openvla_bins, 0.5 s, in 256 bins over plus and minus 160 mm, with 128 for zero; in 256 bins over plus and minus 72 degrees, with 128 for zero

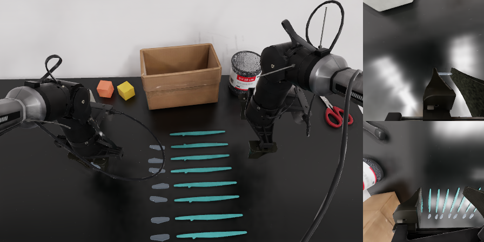R 157 32 628, -6 59 81, 5 81 -59, 99. L -192 97 630, 0 62 79, 97 18 -14, 34. Camera 593, -1 -61 -79

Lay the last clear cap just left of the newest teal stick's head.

147 136 119 128 129 127 255 129 125 126 128 137 139 69
